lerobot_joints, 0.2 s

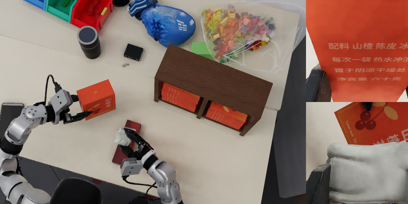R joints -18 -37 8 -30 -6 -4 44, 268 -18 164, 44 89 -14, 55 -14 82, 57. L joints -38 59 3 -16 -55 62 -36, 327 125 164, 57 -70 -43, -74 -66 9, 49. Camera 42 -174 1392, 28 8 -96, 30 -95 0
{"right_j1.pos": -18.5, "right_j2.pos": -37.3, "right_j3.pos": 8.1, "right_j4.pos": -29.7, "right_j5.pos": -5.9, "right_j6.pos": -4.2, "right_j7.pos": 43.5, "right_grip.pos": 69, "left_j1.pos": -38.0, "left_j2.pos": 59.2, "left_j3.pos": 3.1, "left_j4.pos": -15.6, "left_j5.pos": -55.4, "left_j6.pos": 61.5, "left_j7.pos": -35.8, "left_grip.pos": 60}

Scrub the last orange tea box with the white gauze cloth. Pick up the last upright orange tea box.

{"right_j1.pos": -19.9, "right_j2.pos": -34.7, "right_j3.pos": 10.2, "right_j4.pos": -23.6, "right_j5.pos": -10.7, "right_j6.pos": -14.8, "right_j7.pos": 38.9, "right_grip.pos": 20, "left_j1.pos": -45.9, "left_j2.pos": 59.0, "left_j3.pos": -5.1, "left_j4.pos": -11.3, "left_j5.pos": -55.2, "left_j6.pos": 63.8, "left_j7.pos": -40.7, "left_grip.pos": 7}
